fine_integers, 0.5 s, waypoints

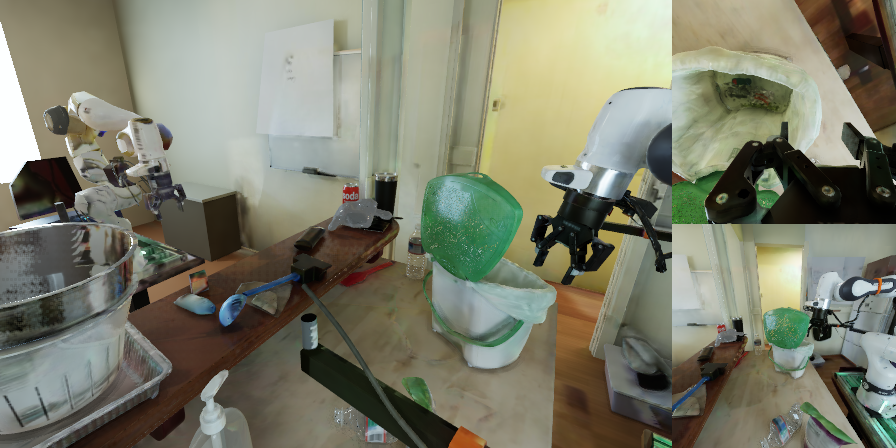R 320 -150 263, 17 7 -98, -86 50 -12, 62. Camera 259 590 580, 61 -72 -34, -76 -65 0
31964,-15014,26297,-14857,25564,-402,6210

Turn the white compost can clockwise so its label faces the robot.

33515,-14630,19052,-14877,25581,-382,6231
